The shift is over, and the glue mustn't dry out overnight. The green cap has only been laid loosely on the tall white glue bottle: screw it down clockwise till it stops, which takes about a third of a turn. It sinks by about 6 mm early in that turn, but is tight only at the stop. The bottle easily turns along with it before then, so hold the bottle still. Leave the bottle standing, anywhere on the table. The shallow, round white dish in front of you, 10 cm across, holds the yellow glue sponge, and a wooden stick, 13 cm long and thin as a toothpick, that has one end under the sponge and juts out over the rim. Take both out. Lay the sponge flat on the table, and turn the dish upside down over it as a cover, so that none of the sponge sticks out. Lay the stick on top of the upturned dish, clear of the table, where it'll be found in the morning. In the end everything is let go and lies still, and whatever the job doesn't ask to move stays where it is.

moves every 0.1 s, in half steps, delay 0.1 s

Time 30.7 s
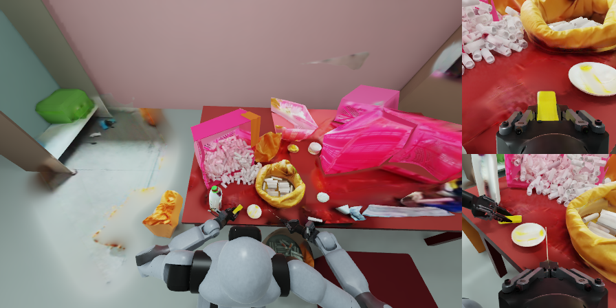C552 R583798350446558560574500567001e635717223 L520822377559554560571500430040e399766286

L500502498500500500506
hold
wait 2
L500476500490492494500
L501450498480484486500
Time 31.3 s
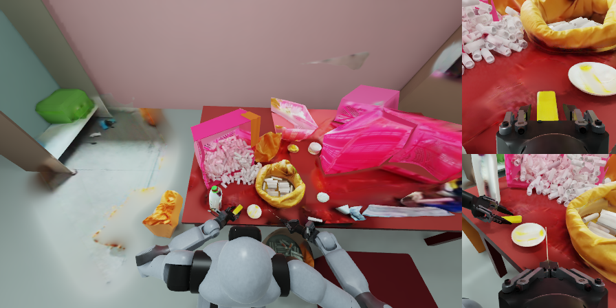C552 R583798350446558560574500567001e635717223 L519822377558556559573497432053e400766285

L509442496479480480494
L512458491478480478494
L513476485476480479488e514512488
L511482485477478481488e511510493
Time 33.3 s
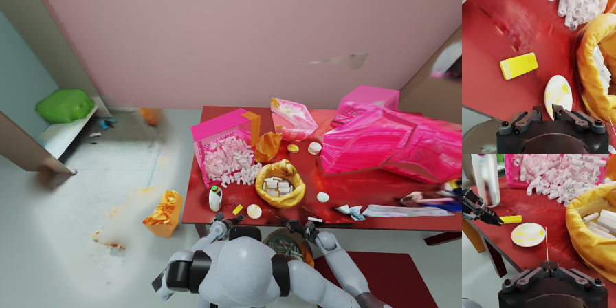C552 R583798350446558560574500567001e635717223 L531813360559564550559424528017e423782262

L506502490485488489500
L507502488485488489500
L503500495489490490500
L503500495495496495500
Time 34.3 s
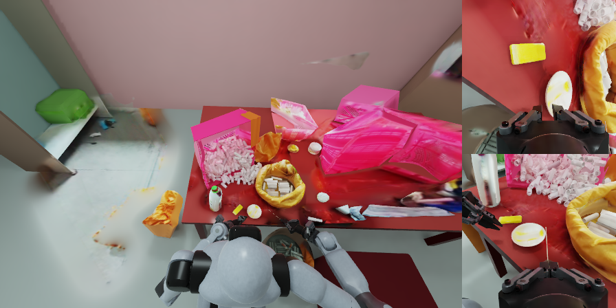C552 R583798350446558560574500567001e635717223 L533814358559564548550423541017e428783259

L518520516
L520520514
L518520514
L518520514e499502529
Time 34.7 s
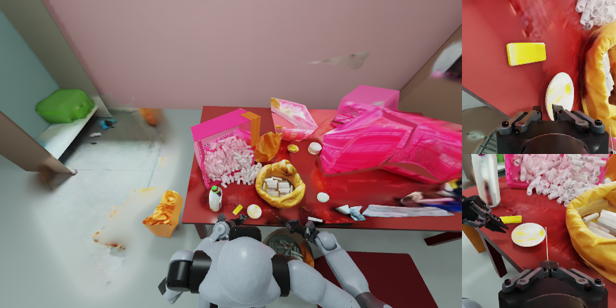C552 R583798350446558560574500567001e635717223 L536817361559564548550423541017e430784261

L518520516e496502534
L518522514
L512514507500500500494
L507504502500500500494
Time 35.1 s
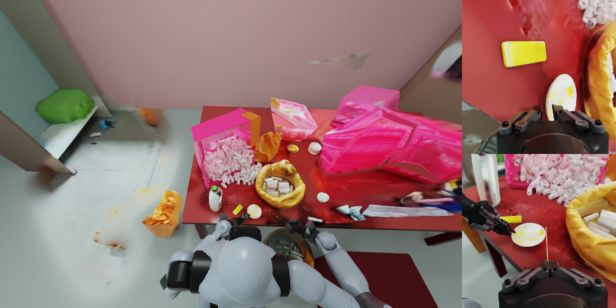C552 R583798350446558560574500567001e635717223 L539821364559564549550424541016e431785265

L502500500500500500491
L502500500500500500493
L502500500500500500494
L502500500500500500495
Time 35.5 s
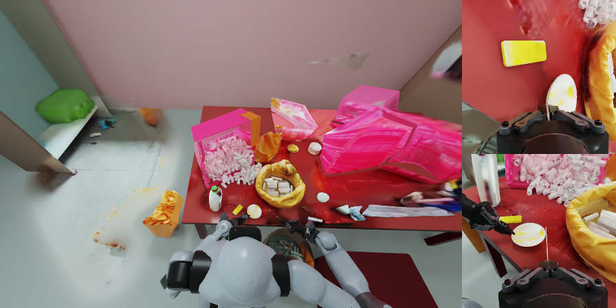C552 R583798350446558560574500567001e635717223 L539821364559564549550423541003e431785265

hold
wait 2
L500476500500500500504
L498452500
L480434509515498492500e464488494
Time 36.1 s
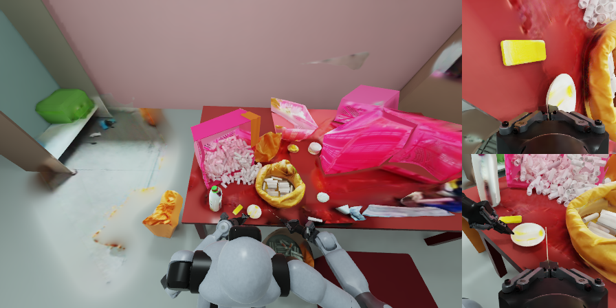C552 R583798350446558560574500567001e635717223 L539818363559565548551424541003e429784264

L459428518528496489500e437476470
L437448513533496490500
L437448513534496488500
L431460512535494490500
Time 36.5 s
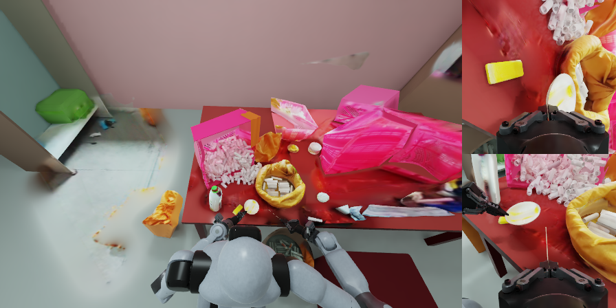C552 R583798350446558560574500567001e635717223 L531806367562549561543414526003e420780260

L433458514536494487500
L433464512534494488500
L431468514533494490500e468464452
L457484508548508530500e469474489
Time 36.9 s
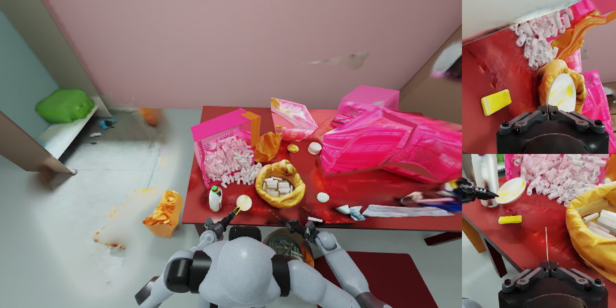C552 R583798350446558560574500567001e635717223 L517795370563522574533406500003e407771252

L482500502564518569500
L502498500569524580500
L504498499567524581500
L502498500567522581500
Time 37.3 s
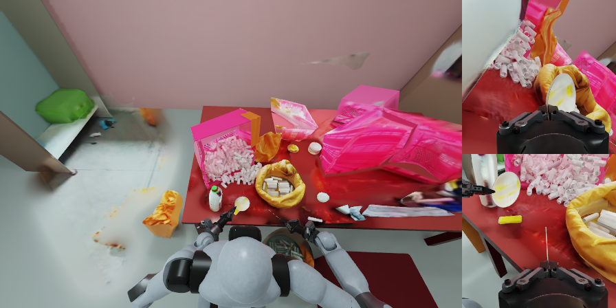C552 R583798350446558560574500567001e635717223 L514795371562521575569441459003e401767255

L503498497567524583500e477486534
L505498497567524583500e479486532
L502498500567522581500
L503498497567524581500
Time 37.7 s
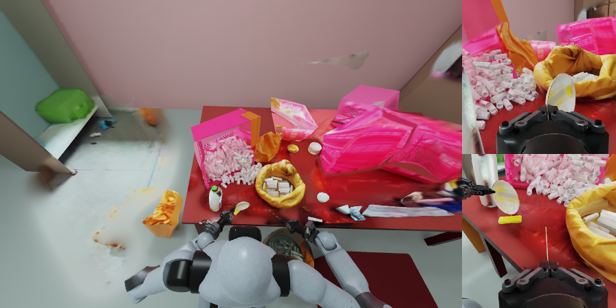C552 R583798350446558560574500567001e635717223 L514795371562521576574517435003e395763263

L501500498567524581500
L500500500567524583500
L500500500567524583500e483480541
L502500500567524583500e486482536
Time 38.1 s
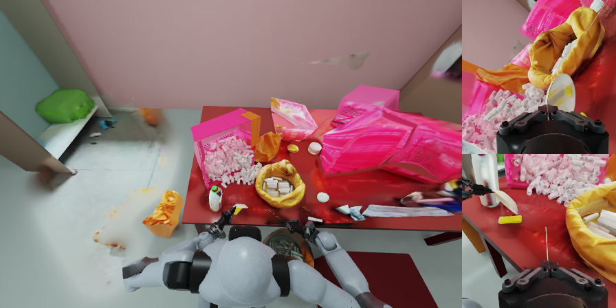C552 R583798350446558560574500567001e635717223 L515795371562521575531582452003e390758273

L500502500567522581500
L500500500537512544500
L500500500509502510500
hold
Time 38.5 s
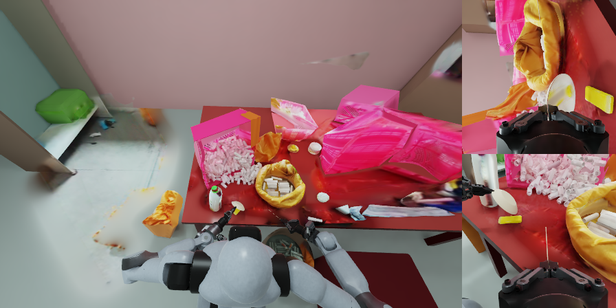C552 R583798350446558560574500567001e635717223 L515795370562521575487598484003e388755279

hold
hold
L503514505509502494500
L509530510515502486500
L504552507512502489500
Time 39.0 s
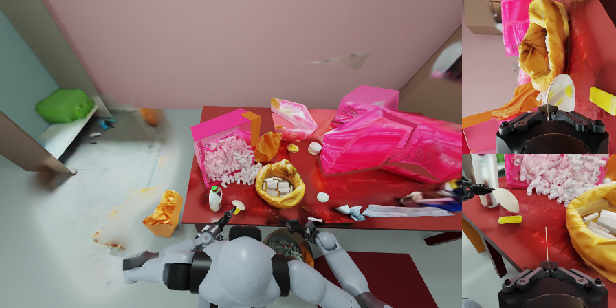C552 R583798350446558560574500567001e635717223 L516796372564512576492599491003e390758279

L503550505510502491500
L499536504507500494500e523526484
L498532500e517520484
L496522501
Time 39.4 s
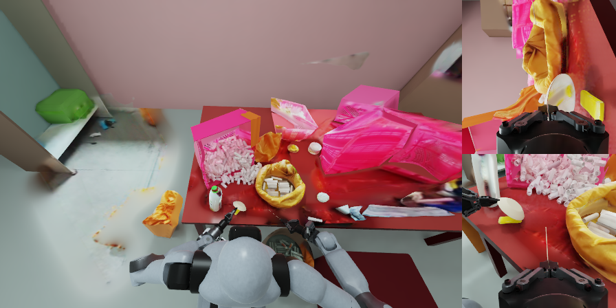C552 R583798350446558560574500567001e635717223 L517803372565506576497600495003e395763277

L499518502
L495516495495500505514
L489514490488500511510
L488512486486500512511
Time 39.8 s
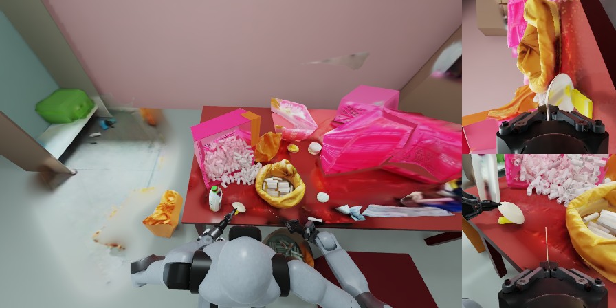C552 R583798350446558560574500567001e635717223 L516807372565510576494600493008e395763276

L492512485484500512500
L493516487484500512507
L493512489486500512505
L494514491486500512507
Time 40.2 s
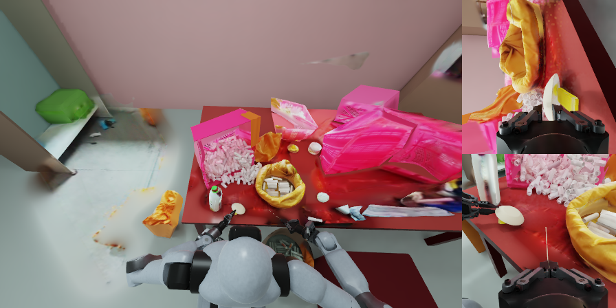C552 R583798350446558560574500567001e635717223 L514811369563526574483597481019e392759277

L496514493484500512505
L497516495484500512507e499500496
L497516497486500512505e503502495
L498516499486500512508
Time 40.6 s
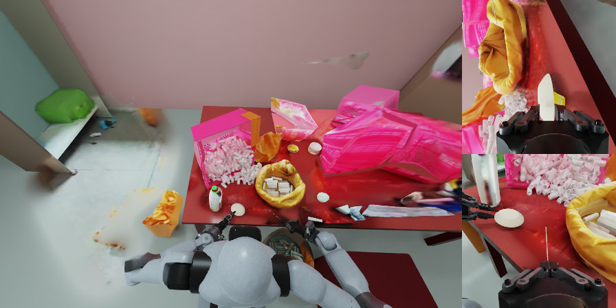C552 R583798350446558560574500567001e635717223 L513816368560540570474592470026e391758278

L500516500486500512506
L497502497493500506506
L493498487
L483498479
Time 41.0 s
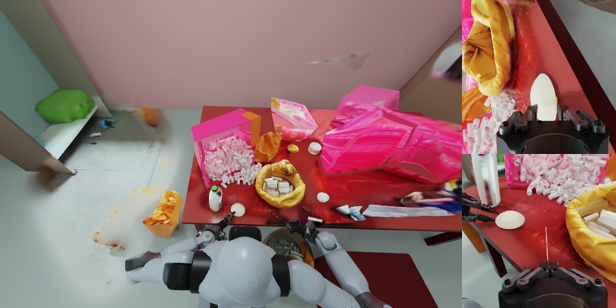C552 R583798350446558560574500567001e635717223 L512818367558546567469589465033e390757278

L479498472e484484469
L468476462498500500516e472466461
L460452454500500500516
L465428457500500500532
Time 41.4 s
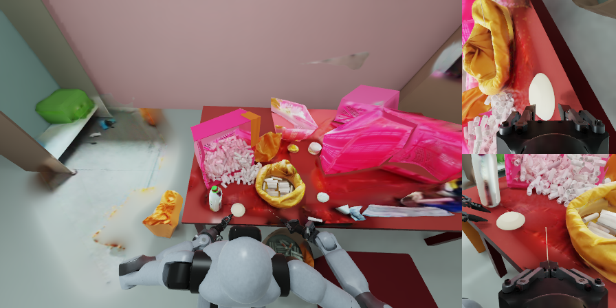C552 R583798350446558560574500567001e635717223 L506813360557547567469588465047e385751273

L474416461500500498523
L489442480500500498515
L498480492e495490489
Le502502489
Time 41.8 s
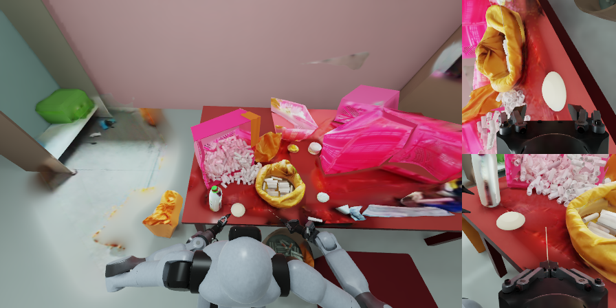C552 R583798350446558560574500567001e635717223 L503803356557547567469588464069e379742271

hold
hold
hold
R473506508502498501500
R445514519503496503500
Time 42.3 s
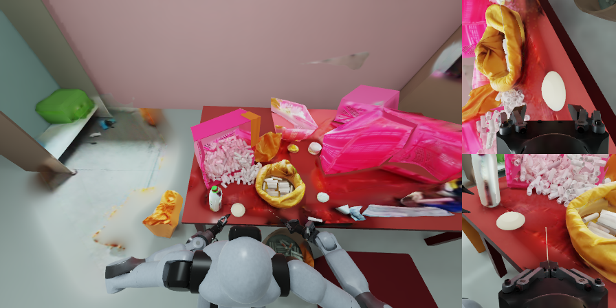C552 R583798350446558561574499567001e636717224 L502803355557547567469588464069e379742270

R427516520503494505500
R451510512501496504500
R451512510501496504500e529480559
R441516520503496503500e538466590
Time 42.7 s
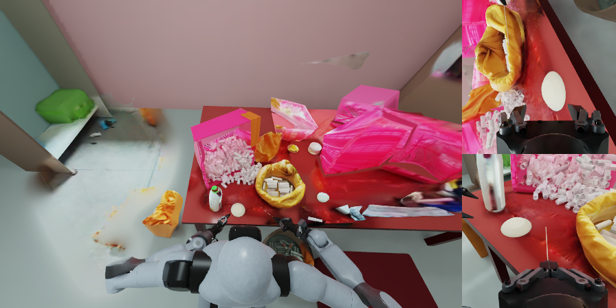C552 R571801355443555561573499569001e641716236 L502803355557547567469588464069e379742270

R428520517500492502500
R452514507
R454514507500494502500
R442516516503496503500
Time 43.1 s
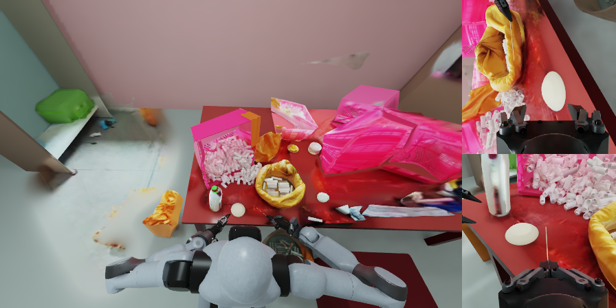C552 R560804358440554559570500571001e645715248 L502803355557547567469588464069e379742270

R430516525505494503500e459650456
R449506518503498505500e457622457
R456504523503500505500
R446512525503496503500
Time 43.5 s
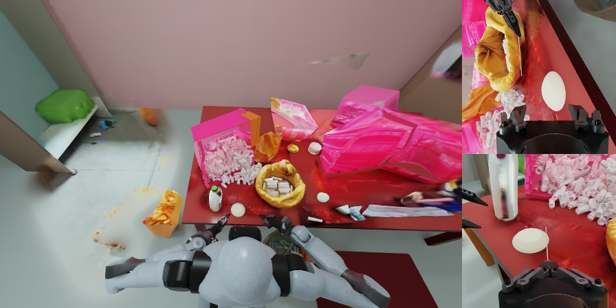C552 R549806361438552559568499573001e638736245 L502803355557547567469588464069e379742270

R434516524503496505500e441612494
R436518524503496505500e423620486
R436516526501498506500
R459510524
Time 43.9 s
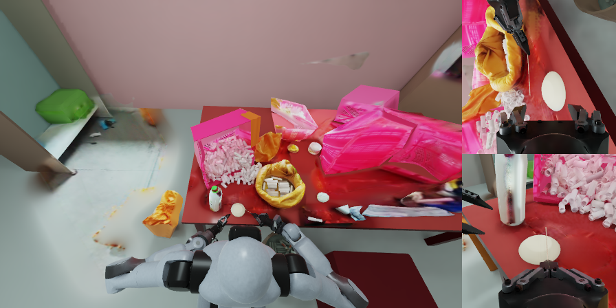C552 R536810366434549557566500575001e626755244 L502803355557547567469588464069e379742270

R457512519503498503500e436566497
R451520518503496503500e421574496
R459520518
R475520516
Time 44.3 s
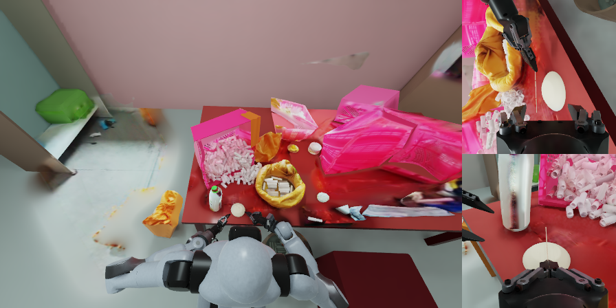C552 R527813369432546557564500577001e614768243 L502803355557547567469588464069e379742270

R485522508e453532493
R492522502e452530487
R505522503
R504522501
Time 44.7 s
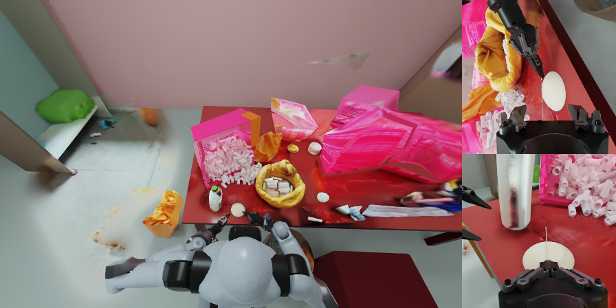C552 R525817370432546557564500577001e606773243 L502803355557547567469588464069e379742270

R502514500500500500522e471514491
R500506498500498500522e471514491
R500500502500500502517
R503502503500502500505
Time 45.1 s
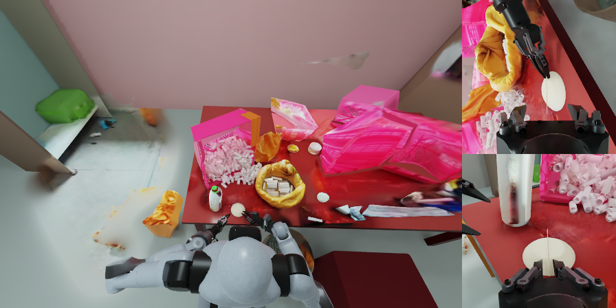C552 R525819370432546556564500577022e602775242 L502803355557547567469588464069e379742270

hold
hold
hold
R505488495
R510476491
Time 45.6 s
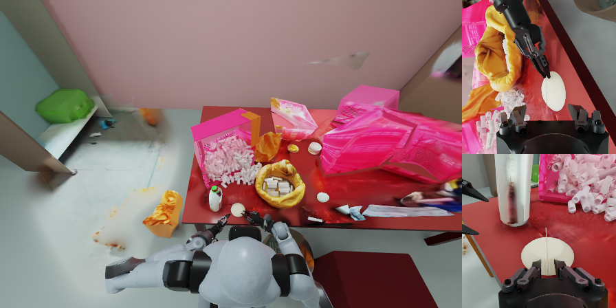C552 R525819370432546557564500577022e601775240 L502803355557547567469588464069e379742270

R518464488500500500540e480502476
R521460485502500500540e472504470
R526448481502502501538
R533440476500500500520
